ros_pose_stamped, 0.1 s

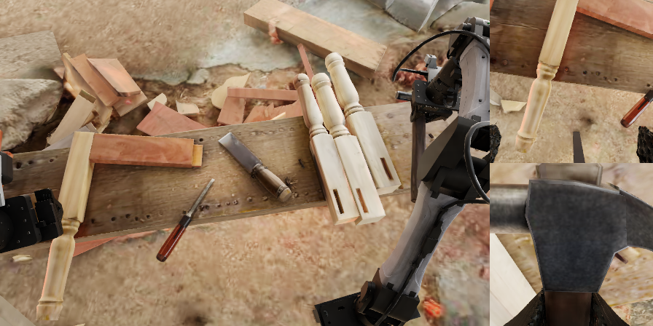R 369 -510 102, -3 3 -100, -45 -89 -2, 28. L 272 293 297, 45 1 -89, 1 -100 0, 94. Camera 49 10 799, 41 -11 -91, -26 -97 0
right_pose: {position: {x: 0.3687, y: -0.5103, z: 0.1019}, orientation: {x: -0.973, y: 0.230, z: 0.016, w: 0.013}}
right_gripper: {position: 0.0275}
left_pose: {position: {x: 0.2722, y: 0.2928, z: 0.2975}, orientation: {x: -0.972, y: -0.006, z: -0.233, w: 0.002}}
left_gripper: {position: 0.0940}

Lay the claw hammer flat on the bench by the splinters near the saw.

right_pose: {position: {x: 0.3705, y: -0.5214, z: 0.0796}, orientation: {x: -0.988, y: 0.156, z: 0.002, w: 0.000}}
right_gripper: {position: 0.0000}
